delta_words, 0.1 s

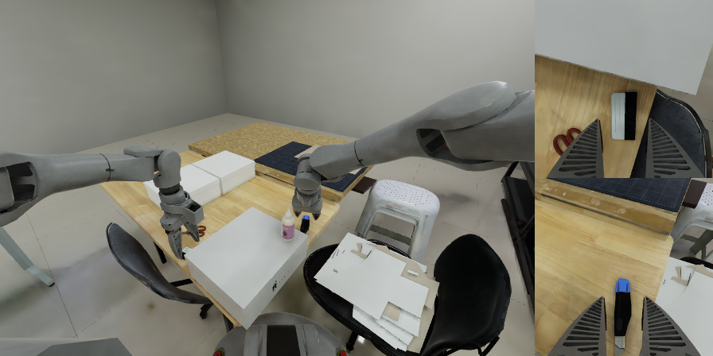R 146 567 676, 12 87 48, 97 1 -26, 61. L -292 583 537, 0 100 0, -42 0 -91, 75. Base. Camera 628, -1 50 87, 100 2 0

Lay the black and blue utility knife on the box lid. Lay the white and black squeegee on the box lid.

R down 5 away 1 open 2 L right 2 down 1 cw 1 open 1 B500500500
